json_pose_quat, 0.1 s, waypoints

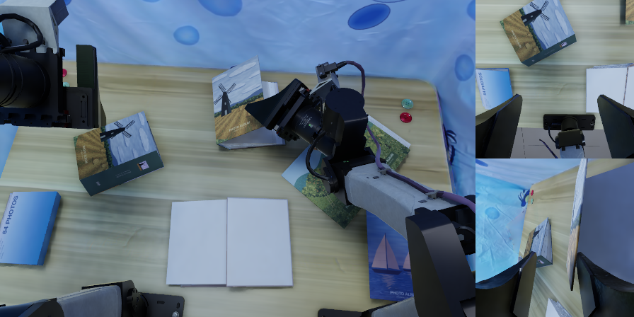R 393 7 128, 67 70 -25, 18 -49 -85, 46. L 270 276 302, 47 1 -88, 0 -100 -1, 86. Camera 56 0 719, 36 6 -93, 8 -100 -4
{"right": {"position": [0.393, 0.007, 0.128], "rotation": [0.495, -0.783, 0.110, -0.361], "gripper": 0.046}, "left": {"position": [0.270, 0.276, 0.302], "rotation": [0.004, -0.970, -0.001, -0.245], "gripper": 0.086}}

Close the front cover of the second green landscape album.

{"right": {"position": [0.390, 0.008, 0.140], "rotation": [0.500, -0.780, 0.087, -0.367]}, "left": {"position": [0.270, 0.275, 0.302], "rotation": [0.007, -0.969, 0.003, -0.245], "gripper": 0.087}}
